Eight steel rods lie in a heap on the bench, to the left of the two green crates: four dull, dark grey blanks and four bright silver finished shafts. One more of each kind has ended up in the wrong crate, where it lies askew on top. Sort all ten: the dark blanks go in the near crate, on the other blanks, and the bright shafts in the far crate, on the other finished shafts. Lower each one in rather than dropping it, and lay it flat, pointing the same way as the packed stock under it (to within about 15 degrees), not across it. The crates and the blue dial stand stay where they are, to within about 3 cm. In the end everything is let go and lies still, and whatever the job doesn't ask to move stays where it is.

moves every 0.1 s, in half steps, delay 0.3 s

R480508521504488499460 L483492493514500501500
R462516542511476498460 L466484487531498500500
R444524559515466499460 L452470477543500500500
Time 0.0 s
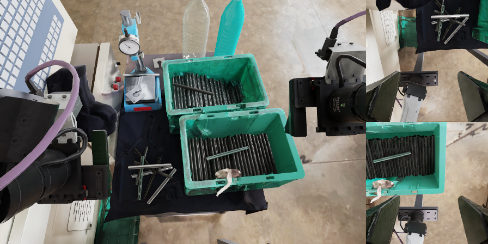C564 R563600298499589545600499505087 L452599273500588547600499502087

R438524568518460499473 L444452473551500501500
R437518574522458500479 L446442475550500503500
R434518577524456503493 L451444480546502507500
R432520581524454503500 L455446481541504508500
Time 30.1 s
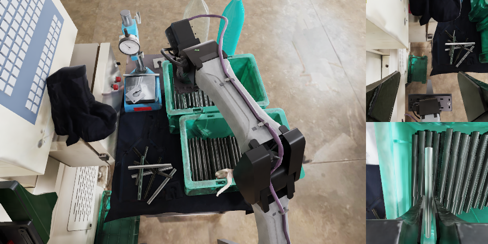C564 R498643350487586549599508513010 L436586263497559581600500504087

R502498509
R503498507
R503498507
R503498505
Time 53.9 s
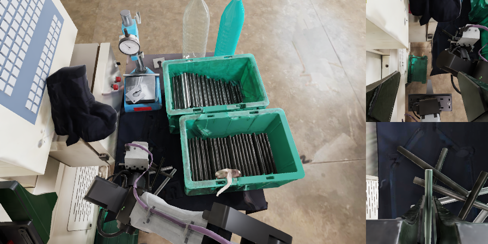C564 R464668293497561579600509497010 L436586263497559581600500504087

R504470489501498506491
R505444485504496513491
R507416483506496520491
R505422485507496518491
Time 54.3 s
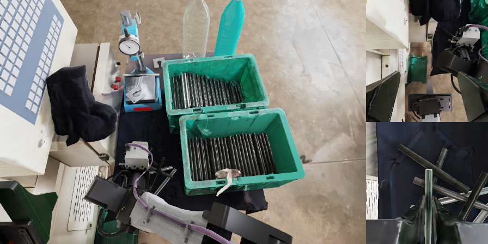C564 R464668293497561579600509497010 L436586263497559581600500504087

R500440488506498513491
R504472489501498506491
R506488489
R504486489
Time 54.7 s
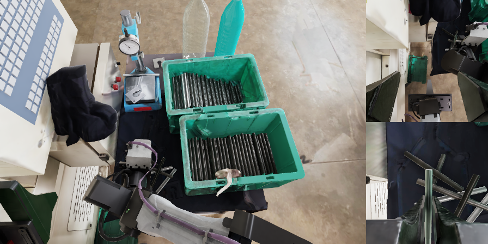C564 R465659293492558581599516498010 L436586263497559581600500504087

R504488489
R504488489
R502488490
R500490492
R497494495
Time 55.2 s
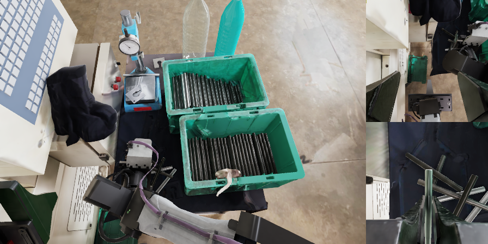C564 R465659293493559581599515498010 L436586263497559581600500504087

hold
hold
hold
hold
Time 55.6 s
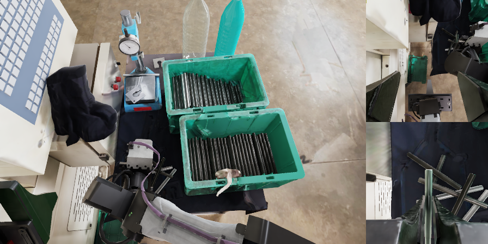C564 R465657292491558581599517499010 L436586263497559581600500504087

R506476511
R514450523498498498491
R529420550495494495491
R536394576495492495491
R544388600493490495491
R548398601491486492491
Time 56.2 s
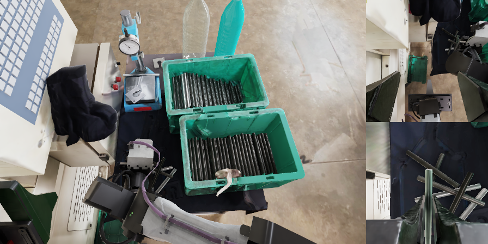C564 R467655292491561579599515500010 L436586263497559581600500504087

R543422585490484490491
R537442572490482488491
R534450566490482490491
R534454569491482492491
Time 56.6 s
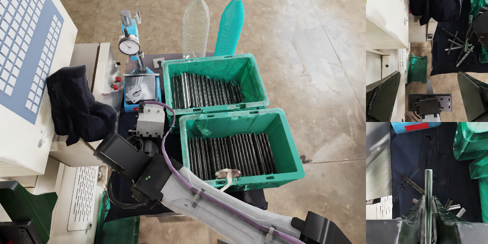C564 R476638309491563577599514499010 L436586263497559581600500504087

R535458574491484492491
R536472578491484492491
R536486580492484490491
R536500578490484490491
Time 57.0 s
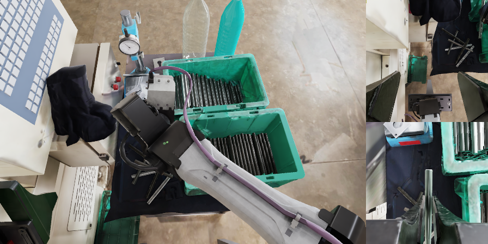C564 R483630319489566574599512503010 L436586263497559581600500504087

R538508580488484490491
R537506582488486490491
R539504583489486492491
R542508581489486492491
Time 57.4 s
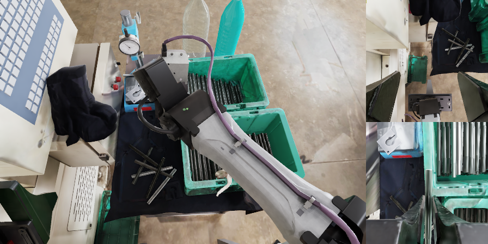C564 R491626330489569571599509506010 L436586263497559581600500504087

R545512582489486492491
R545514582491486492491
R541518585495486495491
R538520587499488496491
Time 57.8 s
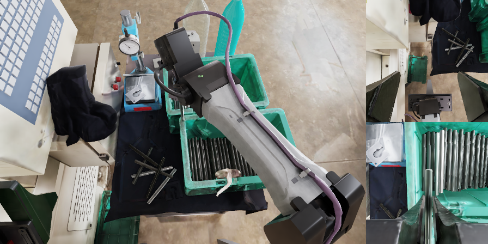C564 R498624341490573568599506509010 L436586263497559581600500504087

R535518592502488498491
R536534590504492499491
R541548585506494499491
R538558578506496499491
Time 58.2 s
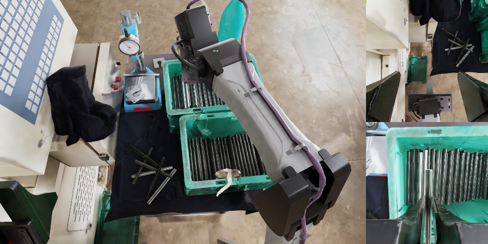C564 R506624353489574567599504511010 L436586263497559581600500504087

R529568562502498498491
R522576545498498498491
R512574531496498499491
R509572530496498499491
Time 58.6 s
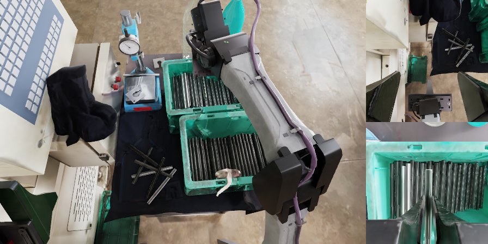C564 R513629360492574566599502510010 L436586263497559581600500504087

R506564534498498500491
R505562538498498500491
R505556536
R507552530498498500491
